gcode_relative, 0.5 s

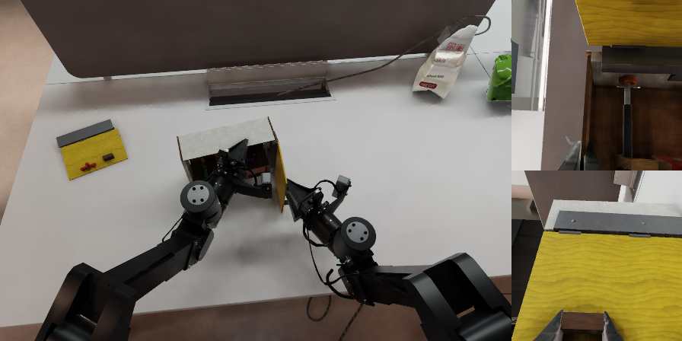R 490 -91 114, 83 55 0, -1 0 -100, 26. L 575 1 159, 88 -48 6, 5 -3 -100, 3. Camera 164 0 748, 51 -3 -86, -6 -100 0

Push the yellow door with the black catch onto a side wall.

T1 G91 G1 X4.4 Y1.5 Z0.0 A0.0 B0.0 C0.0 S13.6
T2 G91 G1 X4.3 Y1.8 Z-2.5 A0.1 B0.0 C-0.2 S0.0
